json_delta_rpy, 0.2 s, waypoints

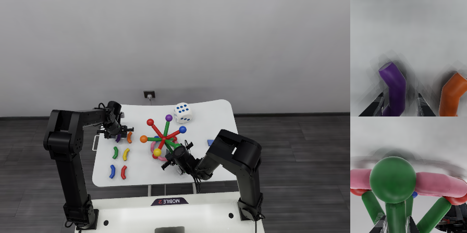R 282 -13 59, 69 43 -58, -58 81 -9, 17. L 380 243 17, 12 1 -99, 1 -100 -1, 29. Camera -101 -23 925, 54 -2 -84, -5 -100 -1

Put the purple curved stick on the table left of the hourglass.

{"right": {"position": {"x": 0.0, "y": 0.0, "z": 2.0}, "rotation": {"roll": 0.1, "pitch": -0.1, "yaw": 0.4}, "grip": 0.42}, "left": {"position": {"x": 0.7, "y": 0.1, "z": 15.5}, "rotation": {"roll": 0.1, "pitch": 0.0, "yaw": 0.0}, "grip": 0.37}}
